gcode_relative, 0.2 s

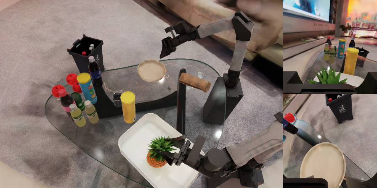R 450 -349 99, 79 4 -61, -27 -87 -41, 72. L 406 306 193, 93 -36 3, -37 -93 6, 43. Camera 440 590 869, 10 -61 -78, -99 -16 0

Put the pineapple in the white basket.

T1 G91 G1 X0.7 Y-4.5 Z-2.7 A0.0 B1.0 C-1.4 S73.8
T2 G91 G1 X0.4 Y0.4 Z0.0 A0.2 B-0.2 C0.3 S0.0
